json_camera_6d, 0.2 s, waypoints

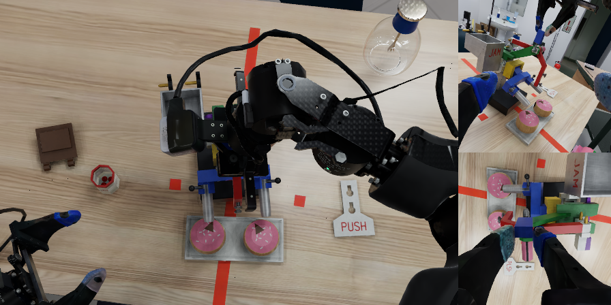R -5 8 691, -26 30 92, -7 -96 29, 16. L -181 116 680, 80 -60 -2, 48 66 -58, 91. Camera 895, 0 -32 -95
{"right": {"position": [-0.005, 0.008, 0.691], "rotation": [-0.962, -0.012, -0.274, -0.070, -0.955, 0.287], "gripper": 0.016}, "left": {"position": [-0.181, 0.116, 0.680], "rotation": [-0.356, -0.455, -0.816, 0.477, 0.662, -0.577], "gripper": 0.091}}

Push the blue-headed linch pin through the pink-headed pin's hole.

{"right": {"position": [-0.006, 0.008, 0.695], "rotation": [-0.961, 0.000, -0.276, -0.082, -0.955, 0.286], "gripper": 0.000}, "left": {"position": [-0.181, 0.116, 0.680], "rotation": [-0.356, -0.456, -0.816, 0.477, 0.663, -0.578], "gripper": 0.091}}
